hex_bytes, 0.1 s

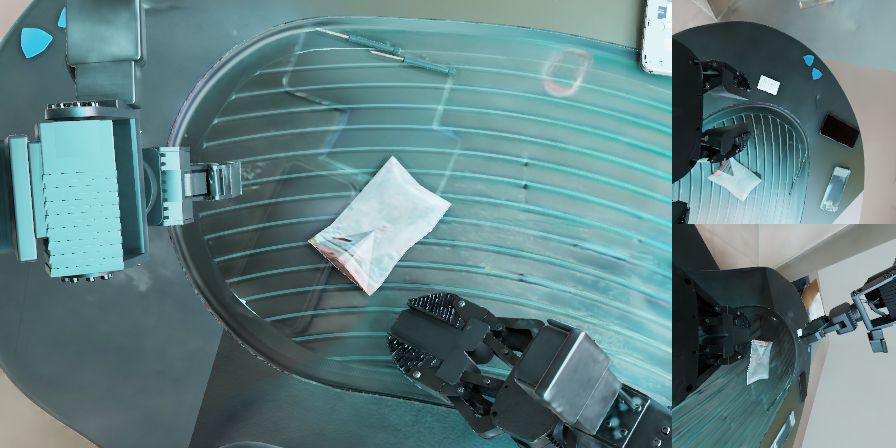R 46 796 122, -71 53 46, 54 0 84, 0. L -150 781 244, 4 94 33, 100 -5 2, 45. Camera 838, -2 97 26, 100 2 0

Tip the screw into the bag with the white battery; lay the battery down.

7F47FD7FB800800800FFF83E72683B7CB84F8F5713
